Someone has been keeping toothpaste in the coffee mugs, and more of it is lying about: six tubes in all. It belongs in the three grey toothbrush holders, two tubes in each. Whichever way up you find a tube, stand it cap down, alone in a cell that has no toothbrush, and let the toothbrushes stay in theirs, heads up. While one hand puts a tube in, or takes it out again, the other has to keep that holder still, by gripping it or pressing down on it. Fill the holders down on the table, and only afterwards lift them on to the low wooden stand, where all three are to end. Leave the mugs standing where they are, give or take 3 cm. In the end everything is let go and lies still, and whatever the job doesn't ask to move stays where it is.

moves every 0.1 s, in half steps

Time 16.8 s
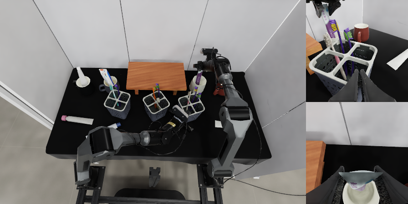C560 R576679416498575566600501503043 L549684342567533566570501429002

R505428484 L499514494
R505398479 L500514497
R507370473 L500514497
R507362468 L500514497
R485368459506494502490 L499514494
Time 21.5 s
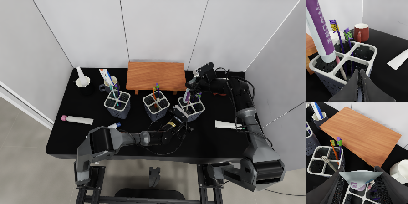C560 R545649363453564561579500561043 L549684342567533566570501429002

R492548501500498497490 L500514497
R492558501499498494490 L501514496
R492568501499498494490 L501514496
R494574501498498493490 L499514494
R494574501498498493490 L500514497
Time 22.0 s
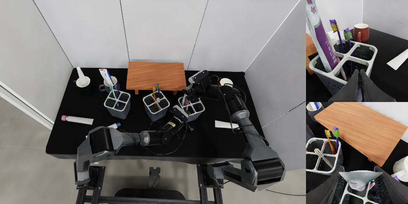C560 R544661363455565560579498561043 L549684342567533566570501429002

R494552501 L500514497
R496550502 L500514497
R496550502 L501514496
R496552502497498498490 L501514496
R497548500 L500514497
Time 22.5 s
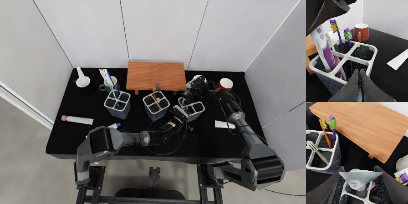C560 R544670363455566561579497561043 L549684342567533566570501429002

R497540500 L500514497
R497536500 L500514497
R497528500 L501514496
R498526499 L499514494
R498528499 L499514494
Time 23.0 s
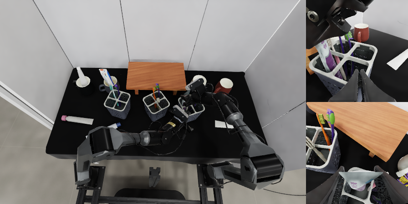C560 R544674363455566561579497562043 L549684342567533566570501429002

R497530498 L500514497
R497532498 L500514497
R498524499 L500514497
R498520499 L501514496
R498516499 L501514496
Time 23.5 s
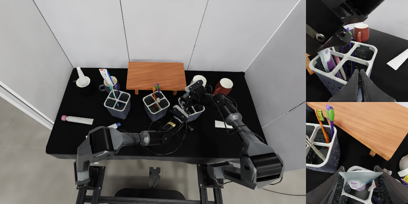C560 R544676363455566561578497562043 L549684342567533566570501429002

R498514499 L501514496
R498514499 L500514497
R498514499 L500514497
R498512499 L500514497
R498508499 L500514497
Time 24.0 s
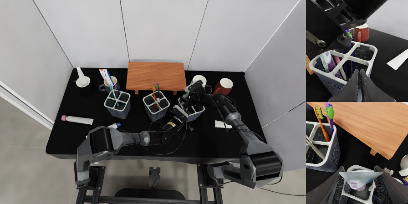C560 R544677363455567560578497562043 L549684342567533566570501429002

R498504499 L501514496
L499514494
L499514494
L501514496
R500502500500500497508 L500514497
L500514497
R500500500498500499514 L500514497
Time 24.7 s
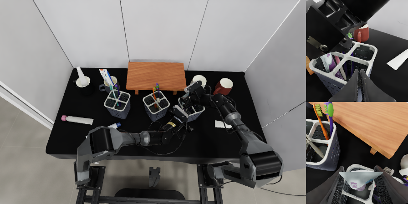C560 R544678363456567559578497562045 L549684342567533566570501429002

L500514497
R500498500500502500496 L501514496
R500498500500502500490 L499514494
L499514494
L500512497
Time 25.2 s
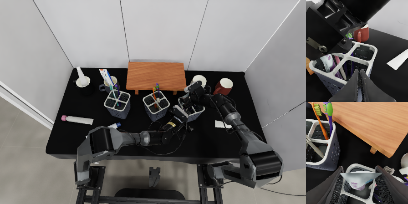C560 R544678363456568559579497562046 L549684342567533566570501429002

R499496502502500501510 L500512497
R499498502502500501510 L500512497
R516486482502500501506 L501512496
R531474461 L501512496
R550452432500498497500 L501512496
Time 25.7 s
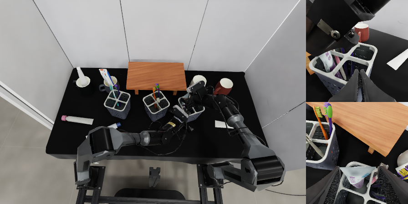C560 R547675361457566561579496561055 L549684342567533566570501429002

R557440413496494495500 L501512496
R565460412490490480500 L501512496
R568482421487488468500 L501512496
R550498445489490472500 L500512497
R551516458487490468513 L500512497
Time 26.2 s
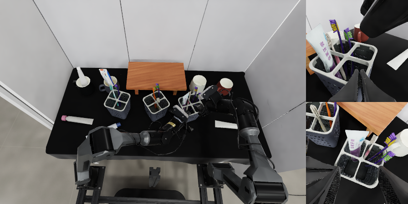C560 R559669347463575555575489565058 L549684342567533566570501429002

R555526469485488464513 L501512496
R565534473482484457507 L501512496
R569540477482482454500 L501512496
R570546482479482455500 L500512497
R572548484476482455500 L500512497
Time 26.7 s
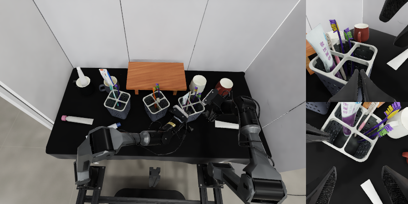C560 R572675343482588544563476574068 L549684342567533566570501429002

R574546485476482455500 L501512496
R574546485476482455500 L501512496
R575542486475482457500 L501512496
R577540487475482457500 L501512496
R577538487472482457500 L501512496
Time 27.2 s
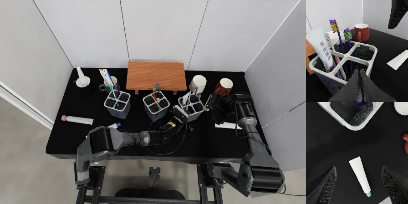C560 R586684341505595530545471584068 L549684342567533566570501429002

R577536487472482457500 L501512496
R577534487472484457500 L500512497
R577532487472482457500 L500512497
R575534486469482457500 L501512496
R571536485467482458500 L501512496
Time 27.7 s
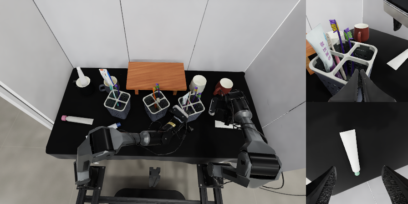C560 R601689340530594517527475593068 L549684342567533566570501429002

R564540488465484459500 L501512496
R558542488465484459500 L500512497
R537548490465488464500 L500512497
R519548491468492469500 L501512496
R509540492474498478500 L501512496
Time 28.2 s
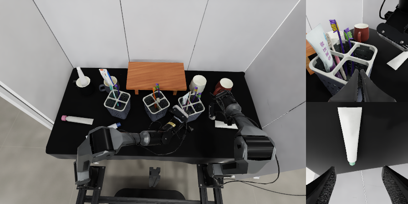C560 R609697341550586504511488599068 L549684342567533566570501429002

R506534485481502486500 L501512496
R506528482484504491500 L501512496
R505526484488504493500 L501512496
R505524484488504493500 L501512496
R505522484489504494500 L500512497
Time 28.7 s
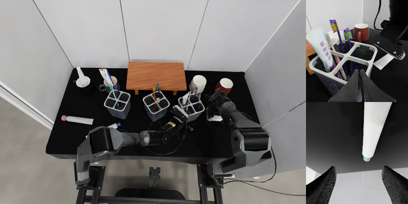C560 R609702341554584499512494599068 L549684342567533566570501429002

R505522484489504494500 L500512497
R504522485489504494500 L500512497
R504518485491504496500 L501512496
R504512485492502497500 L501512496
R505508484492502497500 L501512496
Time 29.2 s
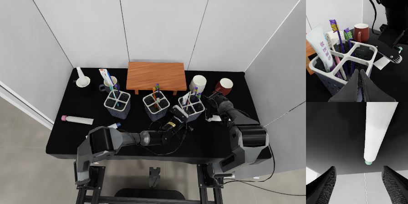C560 R609705341555583496513496599068 L549684342567533566570501429002

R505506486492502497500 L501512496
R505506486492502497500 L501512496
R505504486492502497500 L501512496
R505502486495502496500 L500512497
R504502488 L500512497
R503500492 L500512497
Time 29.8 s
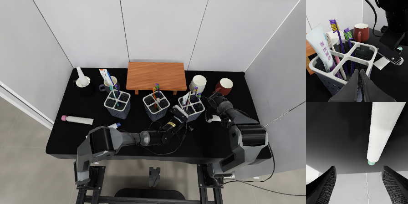C560 R610705339556583494514498599068 L549684342567533566570501429002

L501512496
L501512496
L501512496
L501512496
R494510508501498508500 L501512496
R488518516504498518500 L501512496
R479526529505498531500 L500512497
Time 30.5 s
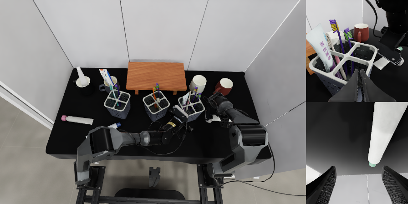C560 R609707339553585493514499599068 L549684342567533566570501429002

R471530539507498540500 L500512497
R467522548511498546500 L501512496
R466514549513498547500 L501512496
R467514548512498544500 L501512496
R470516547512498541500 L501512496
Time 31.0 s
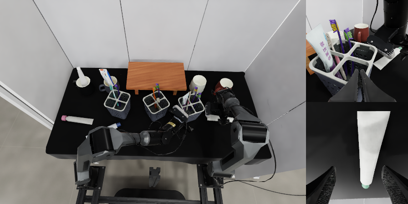C560 R603712345527596496515500599068 L549684342567533566570501429002

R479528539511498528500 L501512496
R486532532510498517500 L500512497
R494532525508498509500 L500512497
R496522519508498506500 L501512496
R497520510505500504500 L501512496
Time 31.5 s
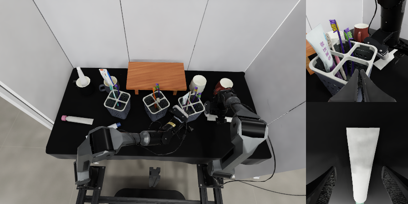C560 R601717349518598498514499599068 L549684342567533566570501429002

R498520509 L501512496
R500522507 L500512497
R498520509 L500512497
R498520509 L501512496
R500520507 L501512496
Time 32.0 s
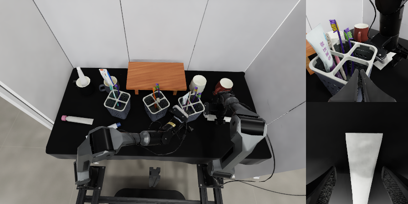C560 R600720349517598498514500599068 L549684342567533566570501429002

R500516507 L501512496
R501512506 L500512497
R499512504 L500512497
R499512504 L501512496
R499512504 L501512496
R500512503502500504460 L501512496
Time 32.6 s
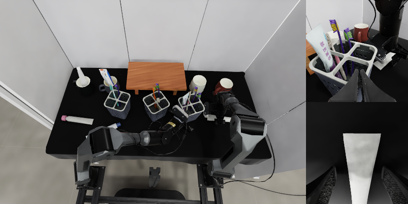C560 R601721350518598500514498599061 L549684342567533566570501429002

R500512503502500504460 L501512496
R500510497499500502460 L501512496
R498510496499500502465 L500512497
R498510496498500503469 L500512497
R496510495498500503469 L500512497
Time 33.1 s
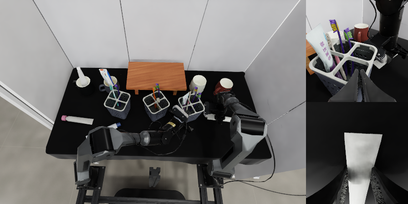C560 R601721351517598501514496599031 L549684342567533566570501429002

R498510496499500502469 L501512496
R498510496 L501512496
R498510496 L501512496
R498510496 L501512496
R498510496 L501512496
R498510496 L500512497
R498510496 L500512497
R498510496 L500512497
R498510496 L501512496
R496488495 L501512496
R498466493 L501512496
R502428494 L501512496
R506392495502502504490 L501512496
R507364500517510510490 L501512496
R506354499531516515490 L500512497
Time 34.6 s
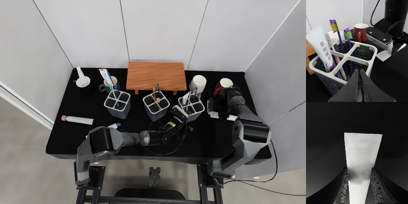C560 R602708349514599501518496598031 L549684342567533566570501429002

R489368502537520520490 L500512497
R472384507540520520490 L500512497
R459400512541522523490 L501512496
R453408513541524523490 L501512496
R449414515542526524490 L501512496
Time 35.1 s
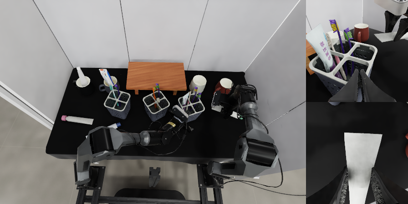C560 R596690349502597523534478591031 L549684342567533566570501429002

R448420514541526525490 L501512496
R443426513541524525490 L501512496
R442428514543524527490 L500512497
R443426517543524527490 L500512497
R444426516543524529490 L501512496
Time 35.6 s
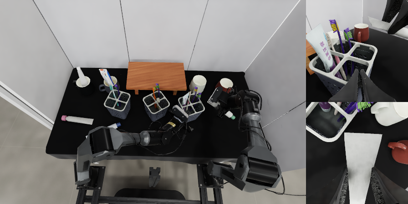C560 R585679351492589544554467577031 L549684342567533566570501429002

R445424514543524529490 L501512496
R446424512543524529490 L501512496
R449422512542522531490 L501512496
R452420512542522531490 L501512496
R456418509542520534490 L500512497
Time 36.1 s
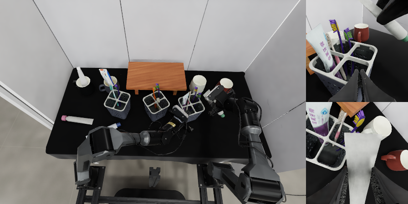C560 R575670353485575565572464559031 L549684342567533566570501429002

R460416507542520534490 L500512497
R464414505544520535490 L501512496
R465414504544520535490 L501512496
R470412500543520537490 L501512496
R474412498543518537490 L500512497
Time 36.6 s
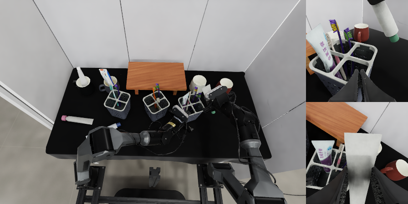C560 R569659354481555582586470541031 L549684342567533566570501429002

R478412496543516537490 L500512497
R481412496541516538490 L501512496
R486412495541516538490 L501512496
R490414493543516539490 L501512496
R495422494543514539490 L500512497
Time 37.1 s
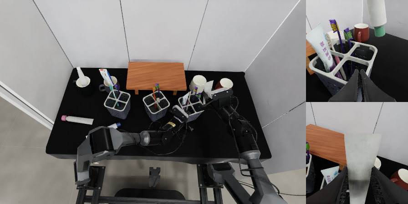C560 R565649354480531593596485525031 L549684342567533566570501429002

R496430495543514539490 L501512496
R498460499536512529490 L501512496
R499482502528512523490 L501512496
R502494501521510515490 L501512496
R502488501517508510490 L500512497
